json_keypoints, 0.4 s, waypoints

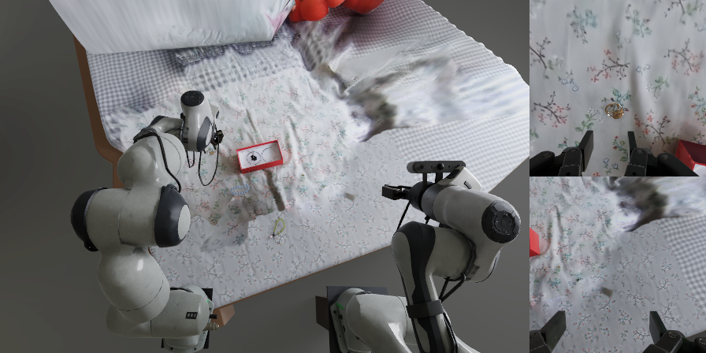R 346 -352 393, 47 0 -88, 4 -100 2, 88. L 595 268 97, 1 1 -100, 44 -90 0, 40. Camera 75 49 1190, 35 -1 -94, 2 -100 2
{"right": {"points": [289.6, -352.3, 499.2, 343.6, -298.1, 392.2, 347.5, -405.9, 394.0]}, "left": {"points": [593.2, 267.0, 216.7, 607.7, 240.9, 96.7, 581.6, 294.6, 96.7]}}

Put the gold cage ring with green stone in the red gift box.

{"left": {"points": [607.4, 271.3, 207.1, 619.5, 243.7, 87.2, 594.7, 298.1, 87.0]}}
